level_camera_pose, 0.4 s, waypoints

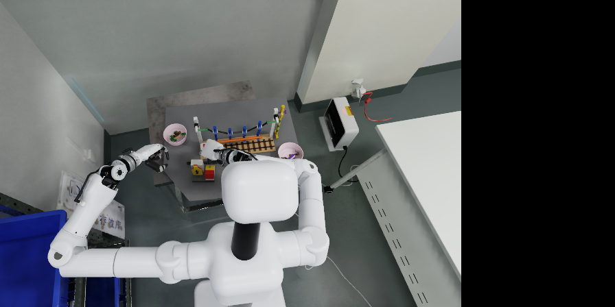R -110 1026 536, -13 99 -2, -86 -10 50, 90, tips -40 97 193, -38 201 201, -50 121 152, -70 125 143, -91 131 136. L -281 922 472, 64 76 -3, 5 0 100, 19, tips 22 101 201, 22 156 213, 33 118 159, 55 122 155, 77 127 151. Camera 1124, -2 88 48, 100 2 0
R473757384487599498414490550090t500500500i500500500m500500500r500500500l500500500 L430730368564576497505500600019t500500500i500500500m500500500r500500500l500500500

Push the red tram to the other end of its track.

R468759392519597511405515528095t500501500i500499500 L430730368565576497505499600025i500499500
